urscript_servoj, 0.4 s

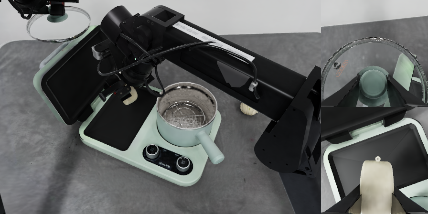R joints 47 127 130 -64 -1 4, 370 90 182, 29 32 -90, 69 -72 -3, 28. L joints -6 117 138 -69 1 0, 513 251 315, 65 -7 -75, -10 -99 0, 30. Camera -40 17 629, 62 -2 -78, -3 -100 0
servoj([0.8271, 2.2165, 2.2686, -1.1227, -0.0215, 0.0665]) # right
rq_move(179) # right
servoj([-0.1037, 2.0429, 2.4151, -1.1962, 0.0261, -0.0003]) # left
rq_move(172) # left

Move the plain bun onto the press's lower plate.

servoj([0.8448, 2.3468, 2.3080, -1.0750, -0.0166, 0.0895]) # right
rq_move(182) # right
rq_move(205) # left
